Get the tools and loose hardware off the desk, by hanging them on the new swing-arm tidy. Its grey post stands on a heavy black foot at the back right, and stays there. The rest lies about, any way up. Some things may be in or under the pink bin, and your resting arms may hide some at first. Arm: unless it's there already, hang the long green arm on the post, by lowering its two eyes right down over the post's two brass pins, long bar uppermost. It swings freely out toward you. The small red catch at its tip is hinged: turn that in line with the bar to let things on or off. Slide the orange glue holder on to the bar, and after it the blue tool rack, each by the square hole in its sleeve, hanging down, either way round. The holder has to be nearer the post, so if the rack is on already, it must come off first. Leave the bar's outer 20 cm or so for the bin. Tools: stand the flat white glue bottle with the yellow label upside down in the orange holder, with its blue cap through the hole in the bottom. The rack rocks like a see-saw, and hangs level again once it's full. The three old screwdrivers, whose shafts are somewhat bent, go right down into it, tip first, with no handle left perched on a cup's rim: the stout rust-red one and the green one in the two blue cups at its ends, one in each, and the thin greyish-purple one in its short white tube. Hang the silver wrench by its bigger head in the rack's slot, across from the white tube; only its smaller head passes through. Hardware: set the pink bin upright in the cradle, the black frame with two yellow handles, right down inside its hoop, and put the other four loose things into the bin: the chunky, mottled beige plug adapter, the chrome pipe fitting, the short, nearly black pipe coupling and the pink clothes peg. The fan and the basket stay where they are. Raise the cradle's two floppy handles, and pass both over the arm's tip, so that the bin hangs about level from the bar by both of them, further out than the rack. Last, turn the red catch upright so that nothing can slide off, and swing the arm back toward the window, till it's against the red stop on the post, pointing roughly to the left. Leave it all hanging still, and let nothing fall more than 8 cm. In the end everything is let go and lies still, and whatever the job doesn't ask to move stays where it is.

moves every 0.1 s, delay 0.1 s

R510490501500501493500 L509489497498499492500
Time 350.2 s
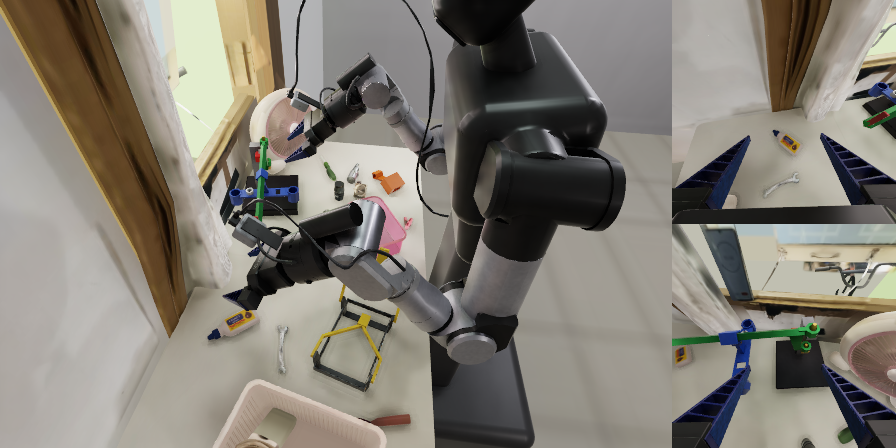C545 R468649472419558497497501600104e570644472 L454648365420555524528499596103e555645338

R520479502500502486500 L517478495497497485500
R520471503500503486500e460465576 L516469494497497485500e436470456
R521475503500503486500e471432620 L517475495496497484500e437436405
R529486508502502482500e477411614 L517486490493497483500
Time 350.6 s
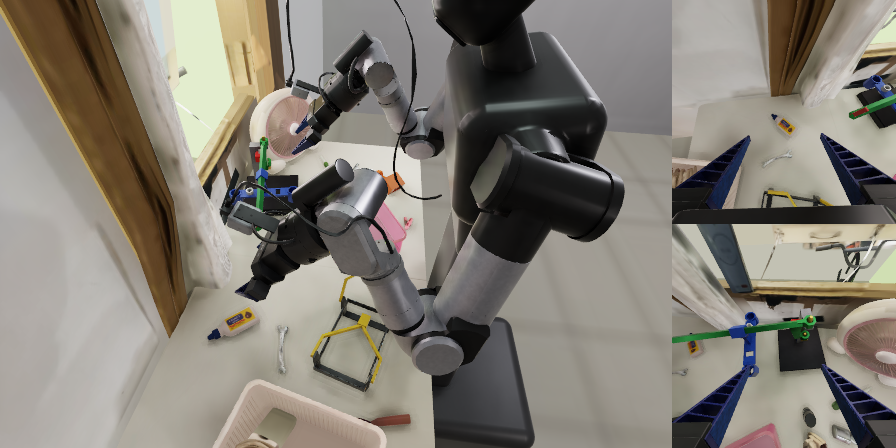C545 R475642471430571497501504600104e560636485 L461641364433572520523495597103e540637329

R533491510503503479500e478411580 L521496489493497481500e461417435
R530495512503504479500e482428544 L518498487493497483500
R526498507501503481500 L518500492495497483500
R514500504501502490500 L509499495497498490500e490465489
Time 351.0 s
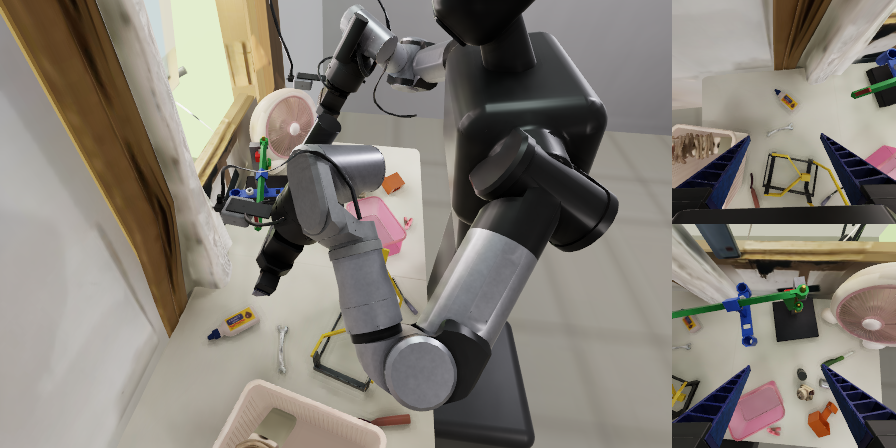C545 R489639474456590500506503600104e552605516 L471639360457590510518497598103e524608304

R512499503501502492500e496476508 L507499494497498492500e493475494
R518500503500502488500e496473509 L513501495498498488500
R515499505500502489500 L511500495498498489500
R509500502500502494500 L505500497498498494500e497481496
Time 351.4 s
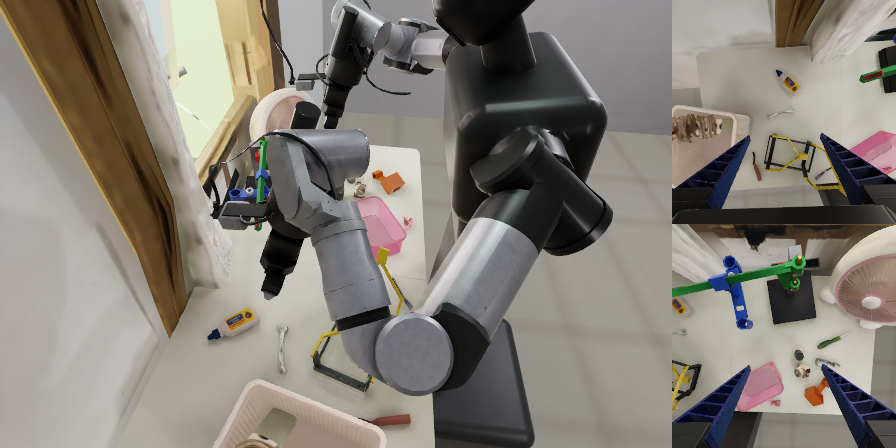C545 R495639475469595501509501600104e550595519 L475639358470595506515498599103e520598303

R507500502500502495500e500482505 L504500497498499495500e498481495
R509501502500501494500e501478506 L506500497499499495500
R508500503501501494500 L505500497499499495500
R507500501500501495500 L505500497499499495500
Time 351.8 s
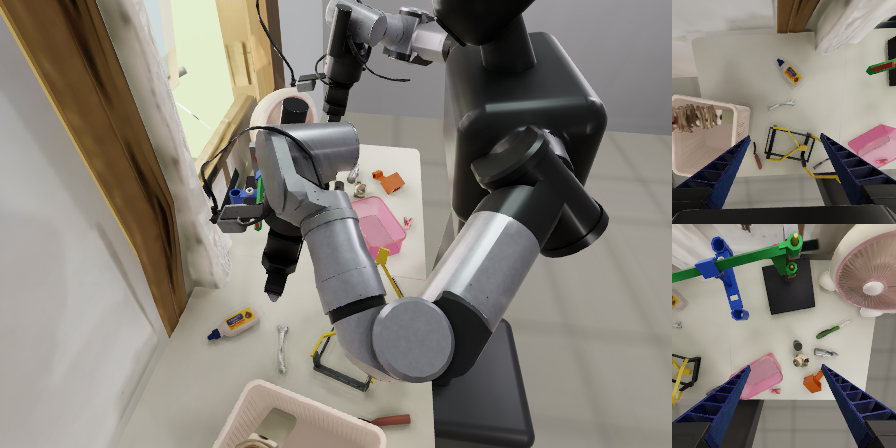C545 R499639475477597502511500599104e549589520 L478639357477597504514499599103e519591302

R506500501500501496500e501484503 L504500499499499496500e499481496
R507500501500501496500e502480504 L504500499499499496500e499476495
R506500503500501496500 L503500496498499496500
R505501501500501496500 L503500498499499497500
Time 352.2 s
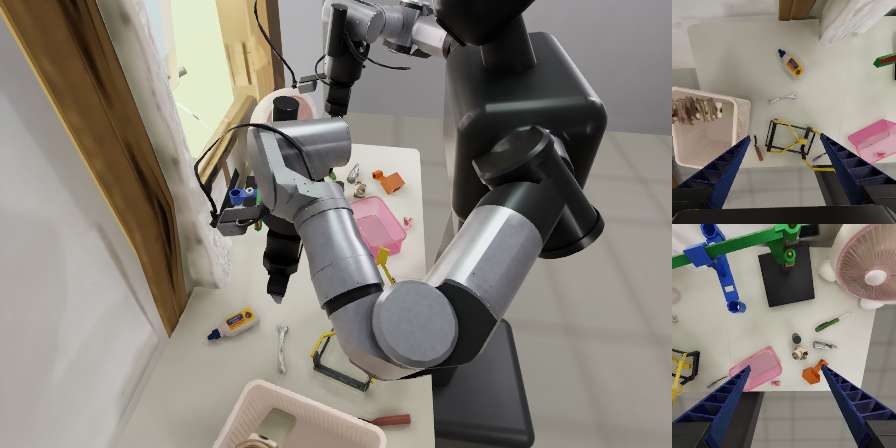C545 R501639475482598502512501599104e549585521 L479639356483599502512500599103e518587301

R503500501e500490501 L502500500
Re501490502 Le501491498
Le501491498
hold
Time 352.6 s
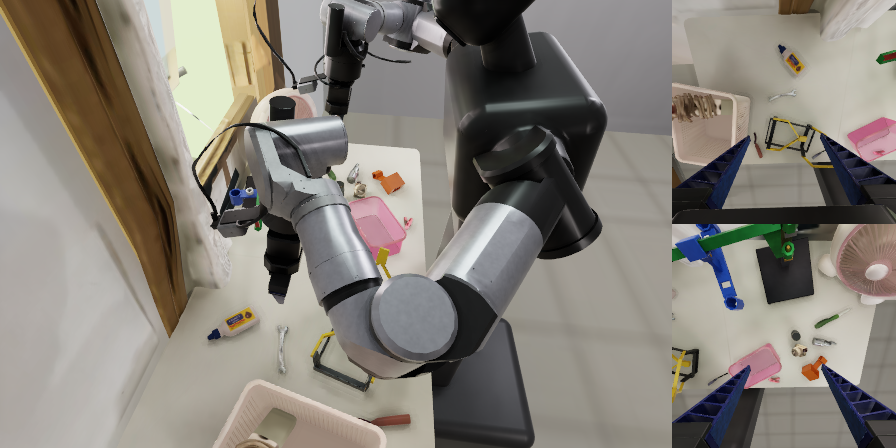C545 R502639476484599502512500599104e549582521 L480639356484599502512500599103e518585301

hold
hold
L496500509500508499481
L491499519499515498481
